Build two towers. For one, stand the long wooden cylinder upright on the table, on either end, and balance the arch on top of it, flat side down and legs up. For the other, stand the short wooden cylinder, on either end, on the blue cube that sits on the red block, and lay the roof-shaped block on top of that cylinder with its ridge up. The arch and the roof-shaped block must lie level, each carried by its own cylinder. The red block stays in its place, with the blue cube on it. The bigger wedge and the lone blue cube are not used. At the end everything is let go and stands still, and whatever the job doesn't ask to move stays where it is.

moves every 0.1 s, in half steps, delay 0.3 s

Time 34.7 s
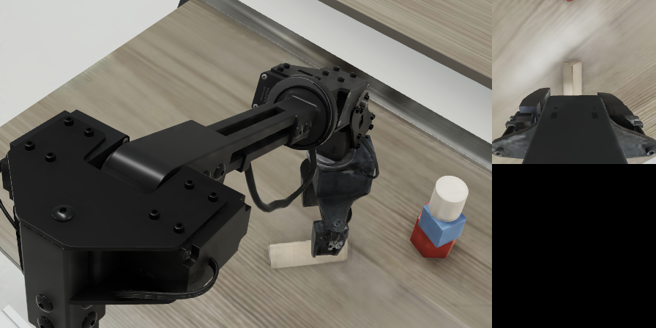C550 R514637346499600500489500599047

R486514504500498502500
R488510503
R491504505
R491502505
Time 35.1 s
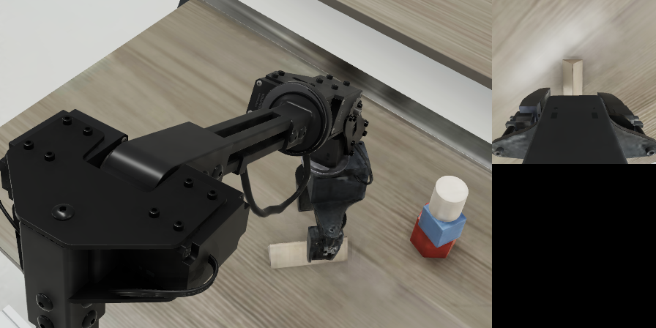C550 R514639346500600500488500599047

R493502505
R494500503
R496500504
hold
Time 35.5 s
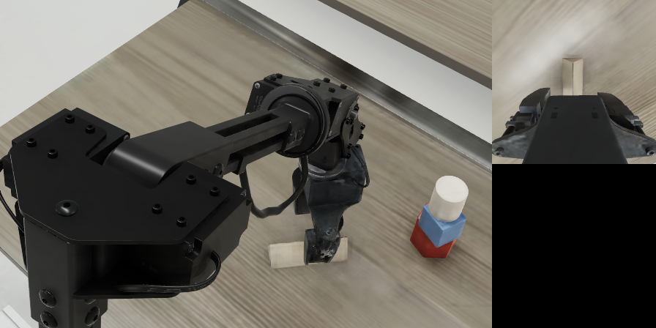C550 R513640346499600500487500599047

hold
hold
hold
R504508498498500498500
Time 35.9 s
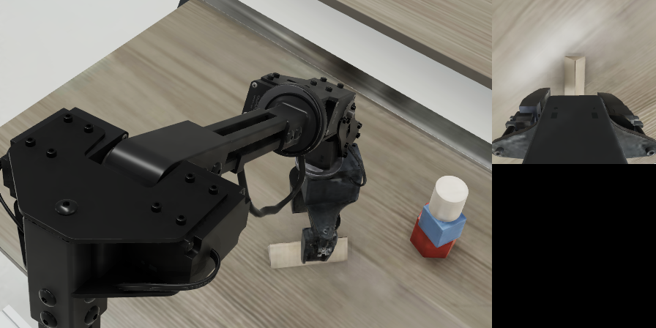C550 R512640346499600500487500599047

R509518493
R507514493
R507516493
R507516495
R507518493
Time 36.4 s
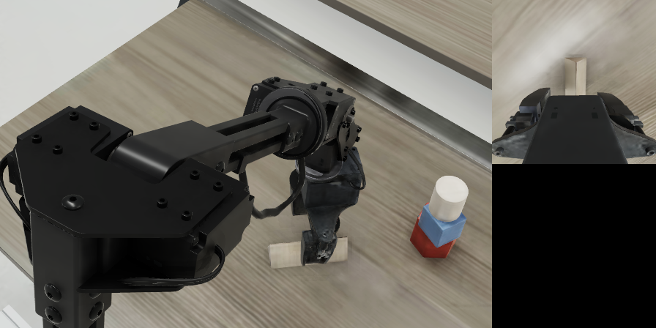C550 R512642347499600500488500599047

R505510495
R505510495498500498494
R505514495500500498494
R504516496498500498492
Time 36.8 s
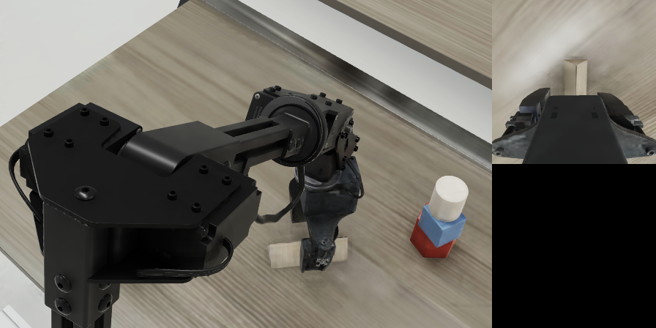C550 R512644347499600500488500599047

R505512495498500498495
R505506495498498498488
R505502495498498498488
R505500495500498498488
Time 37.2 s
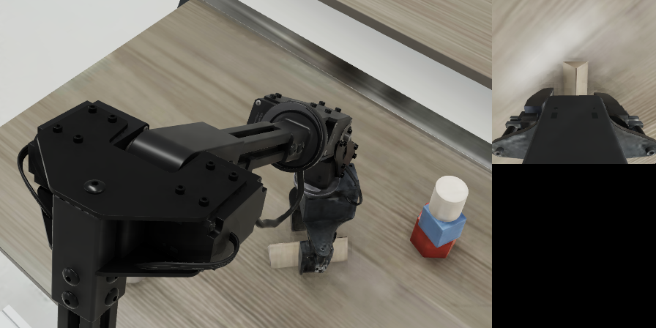C550 R512647347499600500488499599039

R505500493498498498488
R505502493498498498488
R504500498500500500488
R504498498500500500494
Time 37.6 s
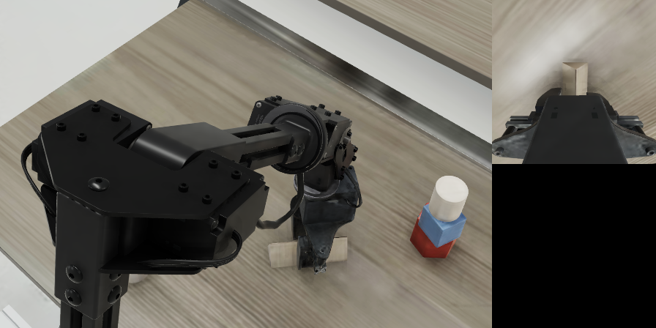C550 R512647347499600500488500599023

R504500498500500498494
R502500498500500500494
R502500498500500500504
hold
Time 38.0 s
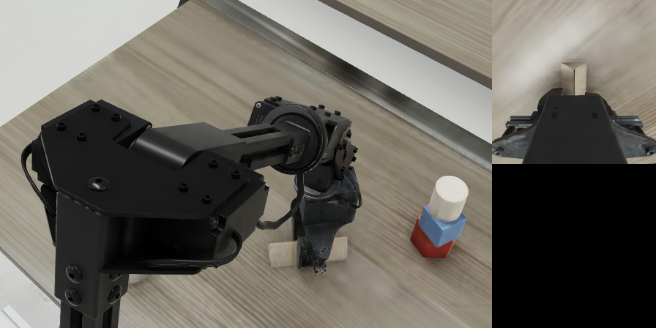C550 R512647347499600500488500599022

hold
R502466502
R503430506502500498500
R515400504
R531380508506498497500
R551388506504500500500
R565402505502502500500
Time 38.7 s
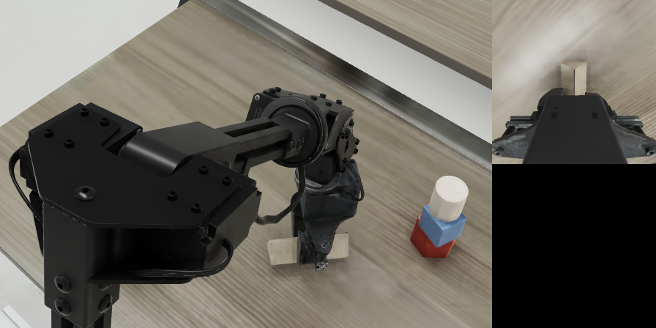C550 R513642346499600497487502599022

R581416503
R591426504500504500500
R585466502
R568498500
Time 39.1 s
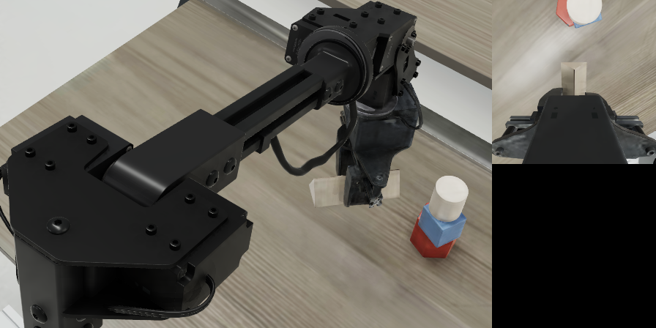C550 R523620347500600499485501599022

R550510498
R540504499
R524500501
R510510501
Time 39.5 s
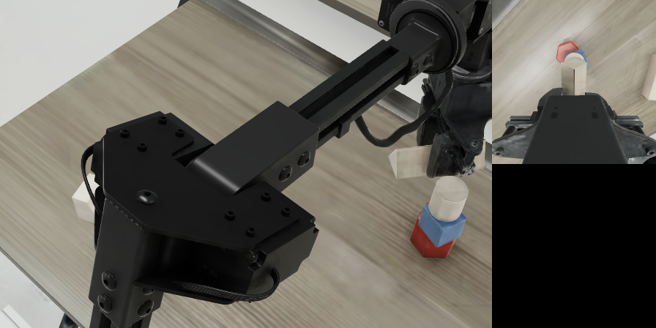C550 R538614347500600499487501599022

R500516502
R498516502
R498516504
R498516504
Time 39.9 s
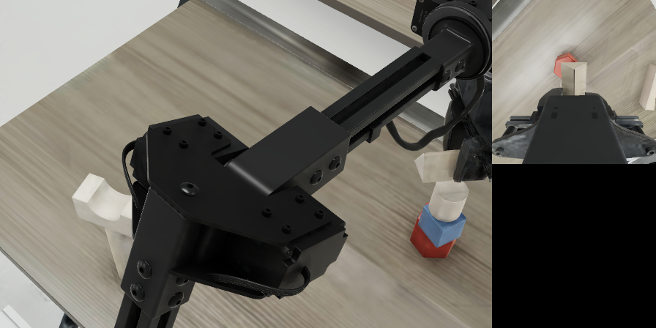C550 R543615347500600498487502599022

R496516504
R498516502
R498512504
R498506504
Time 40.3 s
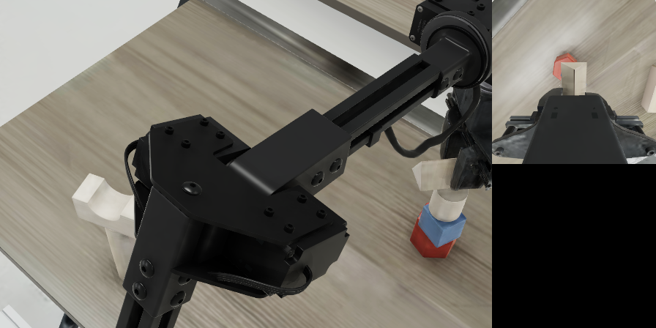C550 R543618347500600498487502599022

R498502504
hold
hold
hold
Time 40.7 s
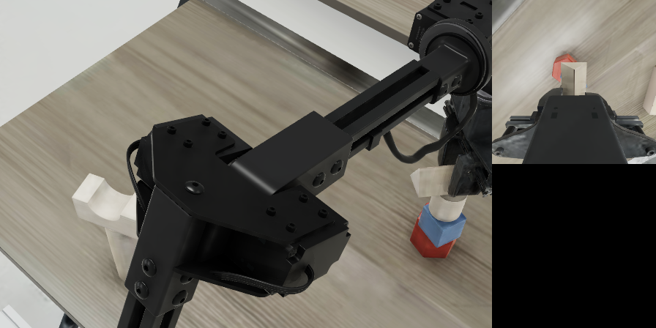C550 R543620347499600498487502599022

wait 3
R496504502502500502500
R495506505506500501500
R494510503
R496510502
R496506502
R498502502
R496504502
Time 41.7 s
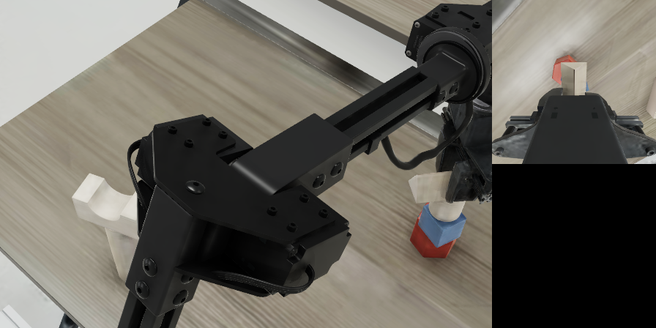C550 R543622347500600499487501599022

R496502500500500502520
R498500500500500502520
R498500502500500502513
hold
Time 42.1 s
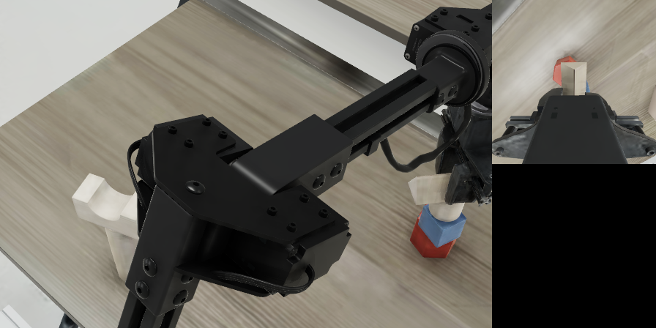C550 R543623347500600499487501599025

hold
hold
hold
hold
